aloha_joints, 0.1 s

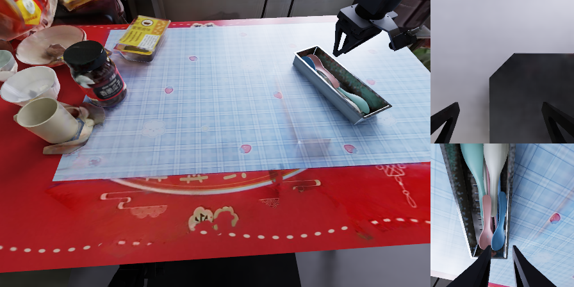R joints -96 43 111 -77 81 7 -69, 657 -289 126, 10 3 -99, -42 91 -2, 25. L joints -25 -8 1 63 7 -5 -18, 219 274 -383, 35 0 -94, 0 -100 0, 99. Torso joints 120. Base. Camera 221 27 422, 50 0 -86, -1 -100 -1
[-0.436, -0.142, 0.025, 1.106, 0.117, -0.086, -0.315, 0.99, -1.681, 0.753, 1.936, -1.338, 1.408, 0.115, -1.208, 0.25, 0.120, 0.000, 0.000, 0.000]

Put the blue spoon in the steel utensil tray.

[-0.436, -0.142, 0.025, 1.106, 0.117, -0.086, -0.315, 0.99, -1.681, 0.756, 1.936, -1.341, 1.408, 0.115, -1.208, 0.25, 0.120, 0.000, 0.000, 0.000]
